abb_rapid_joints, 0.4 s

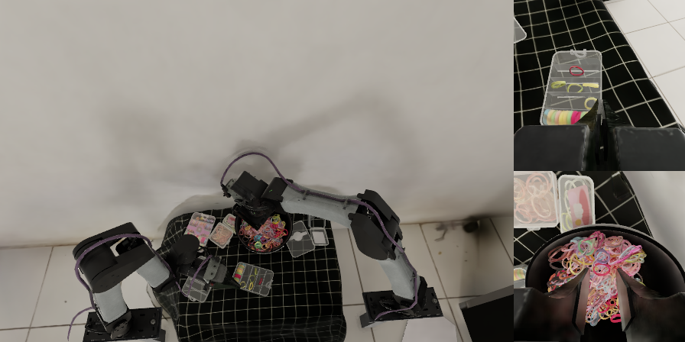R joints 56 126 102 -42 1 4, 271 9 61, 25 33 -91, 80 -60 0, 32. L joints -53 108 17 65 55 21, 81 74 26, -34 -91 -24, -94 35 1, 1. Camera -137 14 993, 54 -2 -84, -7 -100 -2
T_ROB_R: MoveAbsJ [56.4,125.7,101.5,-41.5,1.5,3.6], vmax, fine, tool0;
T_ROB_R: g_MoveTo 32.2;
T_ROB_L: MoveAbsJ [-52.7,107.8,17.3,64.8,55.1,21.1], vmax, fine, tool0;
T_ROB_L: g_MoveTo 0.9;

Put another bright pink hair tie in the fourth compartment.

T_ROB_R: MoveAbsJ [56.7,127.0,101.4,-41.3,1.6,3.7], vmax, fine, tool0;
T_ROB_R: g_MoveTo 32.1;
T_ROB_L: g_MoveTo 0.0;
